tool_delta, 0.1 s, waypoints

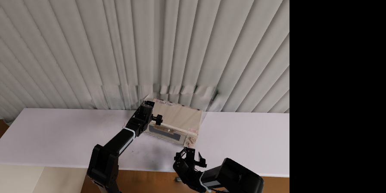R 246 872 358, 35 34 87, -94 15 31, 83. L 12 746 543, 25 64 72, -94 -1 34, 82. Camera 1005, -3 73 69, 100 3 0

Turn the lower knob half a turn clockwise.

R502498500500500499499 L477499492500489499501
